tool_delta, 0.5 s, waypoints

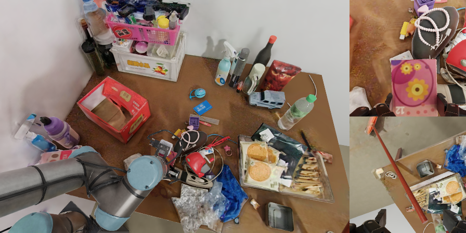R 388 375 -105, 28 88 38, -80 -1 61, 88. L -42 727 216, 9 94 33, 91 5 -41, 68. Camera 809, 0 86 52, 100 0 0

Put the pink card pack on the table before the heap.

L436482504496469492460
